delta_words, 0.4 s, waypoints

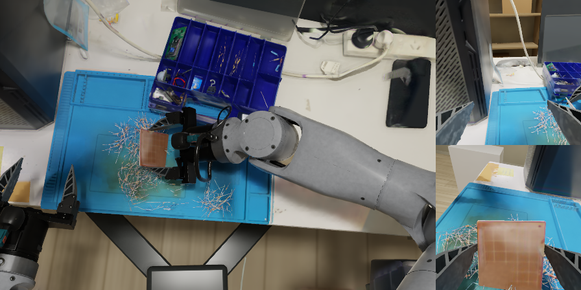R -81 809 210, -84 53 7, -1 -13 99, 71. L -245 711 147, 11 25 96, 99 1 -12, 83. Camera 858, 6 96 26, 100 -6 0

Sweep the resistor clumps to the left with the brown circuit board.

R left 61 up 3 ccw 4 close 41 L right 0
